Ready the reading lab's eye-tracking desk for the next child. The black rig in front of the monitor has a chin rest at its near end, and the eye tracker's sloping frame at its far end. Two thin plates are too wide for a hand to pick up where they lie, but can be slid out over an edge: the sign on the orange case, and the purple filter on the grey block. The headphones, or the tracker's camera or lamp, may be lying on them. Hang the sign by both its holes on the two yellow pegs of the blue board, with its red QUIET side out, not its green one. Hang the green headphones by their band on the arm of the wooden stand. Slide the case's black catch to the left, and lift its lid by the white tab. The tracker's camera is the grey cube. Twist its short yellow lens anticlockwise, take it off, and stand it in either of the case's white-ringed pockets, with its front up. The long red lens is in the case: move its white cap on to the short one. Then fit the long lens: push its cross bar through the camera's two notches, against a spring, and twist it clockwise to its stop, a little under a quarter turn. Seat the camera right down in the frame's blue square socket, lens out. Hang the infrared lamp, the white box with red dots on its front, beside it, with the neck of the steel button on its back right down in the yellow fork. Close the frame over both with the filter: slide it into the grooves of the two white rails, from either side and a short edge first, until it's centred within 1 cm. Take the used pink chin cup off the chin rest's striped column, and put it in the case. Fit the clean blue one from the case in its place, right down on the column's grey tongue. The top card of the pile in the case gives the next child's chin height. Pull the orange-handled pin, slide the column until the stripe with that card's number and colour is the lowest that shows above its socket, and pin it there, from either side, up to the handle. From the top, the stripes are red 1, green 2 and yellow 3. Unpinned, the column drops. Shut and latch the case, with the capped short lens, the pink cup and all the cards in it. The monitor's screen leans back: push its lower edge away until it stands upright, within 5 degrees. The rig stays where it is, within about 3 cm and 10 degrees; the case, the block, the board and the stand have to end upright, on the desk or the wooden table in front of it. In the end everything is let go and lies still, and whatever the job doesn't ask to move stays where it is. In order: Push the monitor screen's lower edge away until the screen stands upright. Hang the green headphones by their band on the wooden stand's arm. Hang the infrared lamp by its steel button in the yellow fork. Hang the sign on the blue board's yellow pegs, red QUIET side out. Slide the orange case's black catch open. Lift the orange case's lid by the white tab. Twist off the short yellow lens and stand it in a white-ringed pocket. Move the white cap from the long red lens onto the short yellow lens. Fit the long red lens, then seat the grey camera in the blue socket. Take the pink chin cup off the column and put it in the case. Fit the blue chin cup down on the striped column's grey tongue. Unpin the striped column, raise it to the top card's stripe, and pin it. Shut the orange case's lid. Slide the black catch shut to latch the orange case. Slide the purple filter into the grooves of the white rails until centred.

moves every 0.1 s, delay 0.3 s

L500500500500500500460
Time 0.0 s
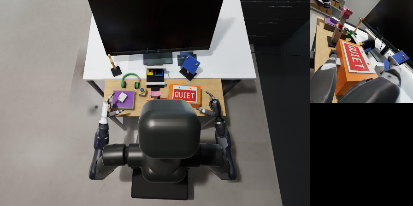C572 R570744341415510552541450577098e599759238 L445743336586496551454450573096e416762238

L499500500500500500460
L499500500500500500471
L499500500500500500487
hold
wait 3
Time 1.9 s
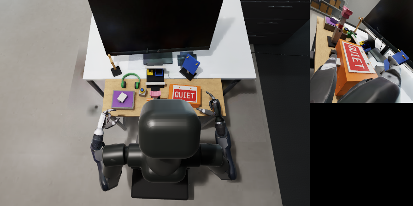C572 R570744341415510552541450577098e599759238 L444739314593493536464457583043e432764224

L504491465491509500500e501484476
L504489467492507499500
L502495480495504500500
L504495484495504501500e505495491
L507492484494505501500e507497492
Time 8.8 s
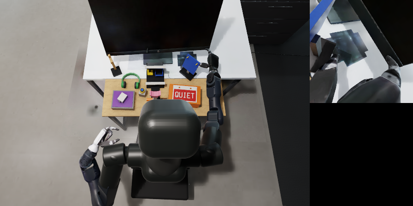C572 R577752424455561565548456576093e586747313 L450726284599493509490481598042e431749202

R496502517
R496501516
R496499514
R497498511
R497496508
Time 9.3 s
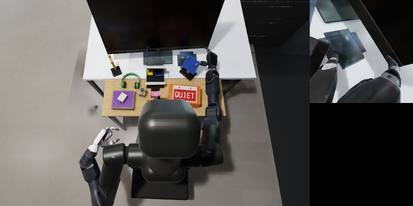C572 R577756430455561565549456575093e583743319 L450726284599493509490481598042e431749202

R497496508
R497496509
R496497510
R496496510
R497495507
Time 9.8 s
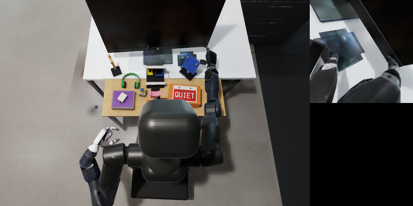C572 R577757434455561565549456576093e581739323 L450726284599493509490481598042e431749202

R497494504
R497494503
R497495503
R497494503
R497494502
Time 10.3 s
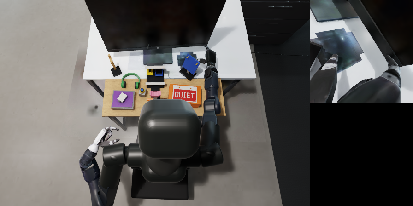C572 R577758436455562565549457576093e580736326 L450726284599493509490481598042e431749202

R497495502
R497494502
R497495502
R498495502
R498495502
R498495502
R497495502
R498492491 L498504511503499502491
R499489481 L496508521505498505491
R507493471502499502500 L495511531507497506500
R518504466501500503500 L495511535507497506500
R524506466502500503500 L495510536507497505500
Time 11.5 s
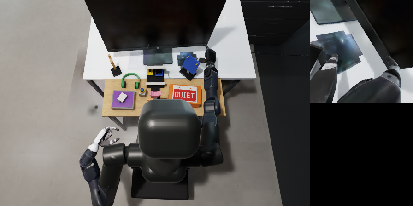C572 R574753435455560566548454575093e581738324 L449727286599496510490480597036e431750204

R522501465504499504500 L495510536505497505500
R519498464504498504500 L495510537504497506500
R518497463504498504500 L496510537504497506500
R514501474502499502500 L498505526503498503500
R512501473502499501500 L498505526501498503500
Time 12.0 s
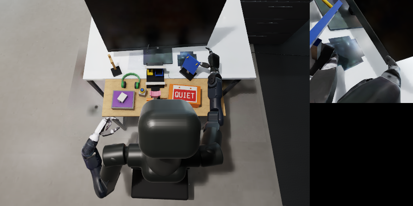C572 R578747421449552569548451573093e588749310 L447734302599506516487471595034e428760219

R509496468504498502500 L497510532500497505500
R510492463505498502500 L496510537500497505500e496511535
R510501473 L498505526500499503500
R507501473501499500500 L499505526499498503500
R504495469503498500500 L498510532497497505500
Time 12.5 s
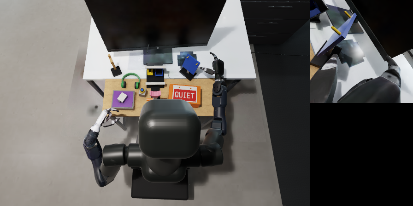C572 R581741408444542571547446570093e593755298 L446739316597515521485468593034e426765232

R505491464504498500500 L497510537497497505500
R506499474 L499505526499499504500
R504499474501499499500 L499506526498499504500
R502494468503498498500 L498510532496497506500
R503491464504498497500 L498510537496497506500
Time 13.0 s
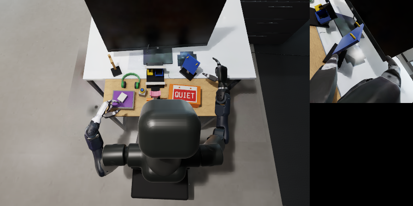C572 R582736394441537572546441567093e596759286 L445743330594523524483470594034e424768244

R504498474 L500504526498499504500
R504498474501499496500 L500506526496498504500
R504494469502498494500 L499510532494497507500
R505490464503498493500 L500511537494497507500
R505496475501499496500 L501504526497499504500
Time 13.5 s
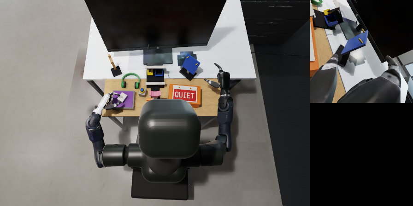C572 R582731381441534573542435564093e599760276 L445748344591533526482474595034e421768256

R506498477501498495500 L501505526496499505500
R507496474502497493500 L500511532493497508500
R510493471503497492500 L501512537492497508500
R508498480501499495500 L503504526496499505500
R507500485500499496500 L502505526496499506500
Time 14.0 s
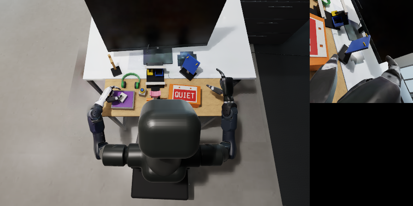C572 R583725369441535573533428561093e604759266 L445754358585545527479482596034e419766268

R507499486500498495500e515487484 L500511531493497508500
R508498485500498495500e518485483 L501512535491497508500e508492539
R506500490500499496500 L503510536492498509500e513491542
R503502495 L506509538492498509500
R502503498 L508509534492499508500
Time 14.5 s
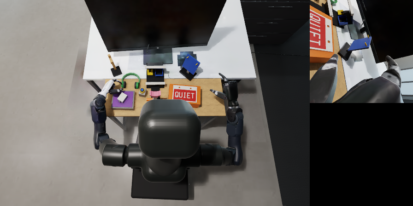C572 R585722360442537572524423559093e609755258 L444760373577559524476491597034e418762282

R502502498 L507509534492499508500
R502502499 L505511534491498509500e522487540
R502502499e507493496 L506510531492498509500e527488538
R501501499e507493496 L512505527494500505500
R501503499 L510504522495500505500
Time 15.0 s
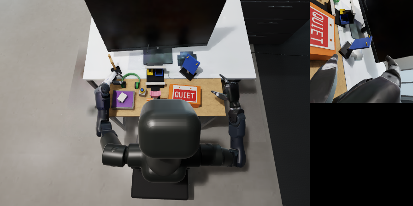C572 R586722359442538572522422559093e611753256 L444768389564575518471502596034e422756299

L506505518496500505500
L506504515497500504500e520493518
L504504511497500504500e522496515
L510502510498501501500
L508502509498501501500
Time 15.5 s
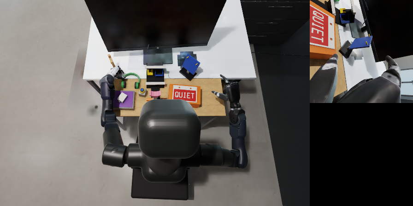C572 R586722358442538572521422558093e613752255 L445772400554583511468508594034e429751312

Re506494498 L504503508498500502500
Re507493498 L503503508498500503500e514495510
L504503507498500503500e516495510
L509501505
L507500503
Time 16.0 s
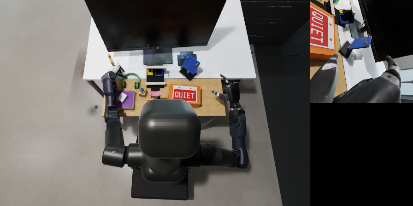C572 R586722358442538572522422558093e614751255 L446774404550586508466511594034e435748317

L503501501
hold
hold
hold
hold
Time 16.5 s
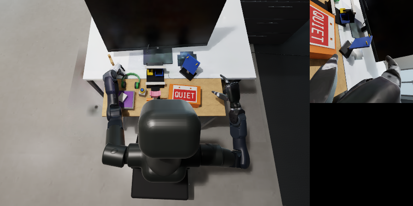C572 R587722358442538572522422559093e615750254 L447775405549587507466511593034e438747319

hold
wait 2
L505505501
L508510501
L510511501
L508510501
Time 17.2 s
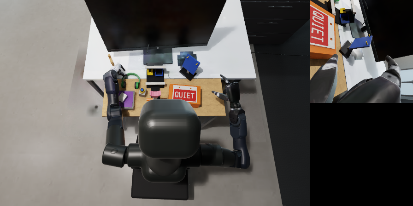C572 R587722358442538572522422559093e615750254 L447775405549587507466511593034e439747319

L506508501e514503500
L505508500e514503500
L509506501
L507506501
L504506501
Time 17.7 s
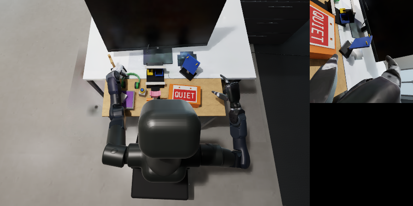C572 R587722358442538572522422559093e615750254 L450780406548588507466511593034e442748319

L503504500
L501502500501500500468e507502500
L501502499501501500468e507502500
L502501500
L502500500
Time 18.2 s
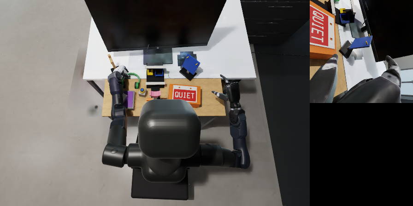C572 R587722358442538572522422559093e615750254 L452782406549587507467511594020e445749319

hold
hold
hold
hold
hold
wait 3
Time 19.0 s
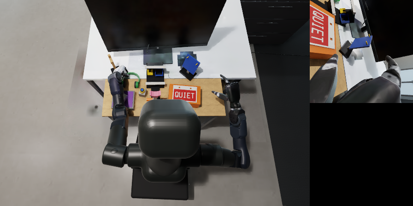C572 R587722358442538572522422559093e615750254 L453782406549587507467510594007e447749319

L500489500
L500477500
L498468501503499501497
L498464503506499502497
L498472501512499504497
L499481499518500506497e513518483
L499490495519500506497e515523477
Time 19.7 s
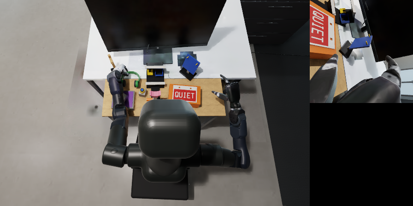C572 R587722358442538572522422559093e615750254 L453774405549587508467510594007e447750319

L500494493518499503497
L497491493518499503497
L496489492519500504497
L495487492519500504497
L494488492519500503497
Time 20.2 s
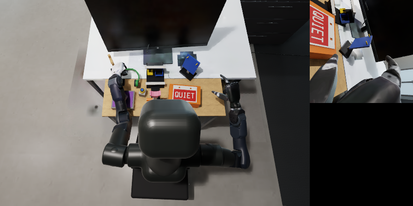C572 R587722358442538572522422559093e615750254 L453765405542584535467478592007e451757311

L492487492519500502497
L491486491519500502497
L488485491519499502497
L487484491519499502497
L485482491519500502497e479506482
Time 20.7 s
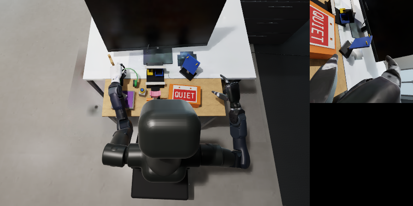C572 R587722358442538572522422559093e615750254 L450758402538569562469446578007e451764301

L484482491519500502497e473504484
L478482491518499504497
L477480491518499503497
L475477492519499502497
L471474492519498501497e466493496
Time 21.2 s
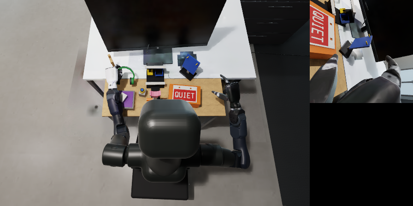C572 R587722358442538572522422559093e615750254 L445747399536542583469421553007e445767293

L467473496517495501497e463490500
L467476500515494504497
L480485504509495503497
L492493508503497503497
L496495508501497502497e487493505
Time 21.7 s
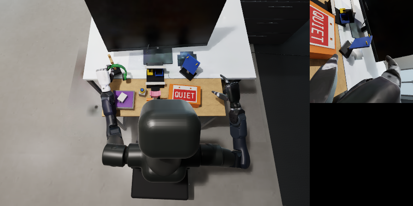C572 R587722358442538572522422559093e615750254 L432736395531513594468408523007e435766292

L496495508501496502497e486493504
L497496506501497503497
L498496503
L499496501
L499497501
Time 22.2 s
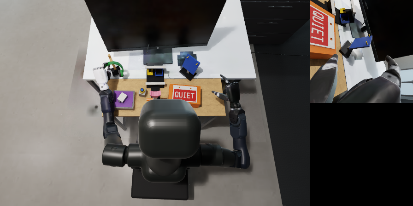C572 R587722358442538572522422559093e615750254 L428734399525509596469406517007e430763294

L499497501
L499497500
L499497500
L499497500
L500498500
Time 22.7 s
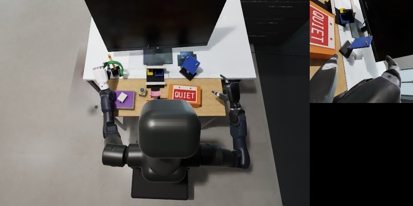C572 R587722358442538572522422559093e615750254 L428734399524509597470406516007e430762295

hold
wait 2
L498499505503499500497
L497499510506498500497
L496504518503499500497
L496507522e492483522
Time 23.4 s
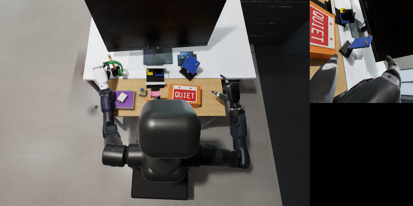C572 R587722358442538572522422559093e615750254 L427733400523507597470406514007e429762296

L496505520e490482520
L494505515
L494506511
L497507509
L499505505
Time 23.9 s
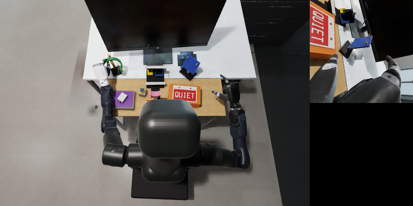C572 R587722358442538572522422559093e615750254 L425735407522504598471405510007e428757304

L500505501
L500506499
L500508498e494497500
L500510498e494498499
L499509498
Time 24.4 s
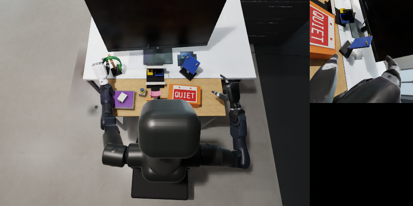C572 R587722358442538572522422559093e615750254 L424737410521503598470405509007e428754308

L497506499
L498504499
L498502499
L499502500
L499502500
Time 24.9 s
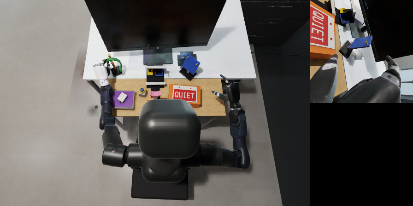C572 R587722358442538572522422559093e615750254 L424740409522504598471405510007e426753307

L499502500
hold
hold
hold
hold
L500500500500501500538
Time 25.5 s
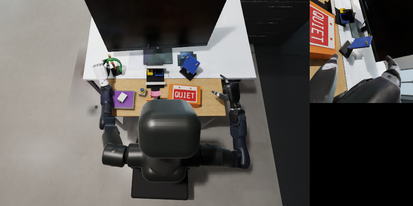C572 R587722358442538572522422559093e615750254 L424740409521504598470405510007e426753307

L500500500500501500538
L500500500500500500521
L500501500500500500505
hold
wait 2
L499502489
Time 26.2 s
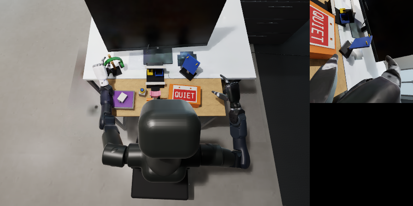C572 R587722358442538572522422559093e615750254 L424740409522503597470405510035e426753307

L496503478
L496504469500500504530
L495505466499501507530
L502502465499503513515
L507501465498504518505
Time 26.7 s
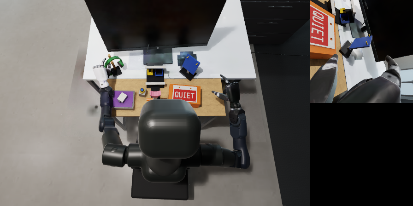C572 R587722358442538572522422559093e615750254 L425739404524502597471405509043e424756302

L510499466498506520500e465494464
L510498467498506520500e463489466
L510496469498507521500
L510495470497507520500
L510493472497507520500
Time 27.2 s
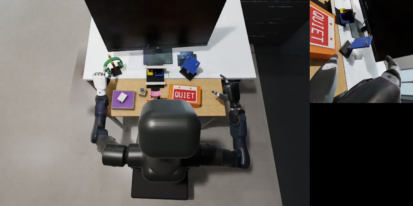C572 R587722358442538572522422559093e615750254 L428739388530509595495401511062e413758286

L510492473498508520500
L510492475498509519500e464467483
L509492477497509519500e464462487
L507491480497509520500
L507491482498510519500
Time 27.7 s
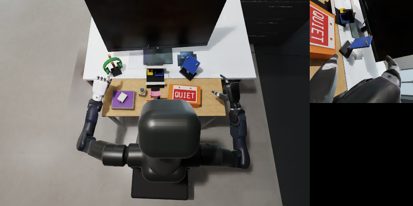C572 R587722358442538572522422559093e615750254 L433736374537523590529405512062e398749275

L508494484499511519500
L507496486499511519500e477456503
L506496489499511518500e479454508
L504496491500511518500
L504499492500512518500
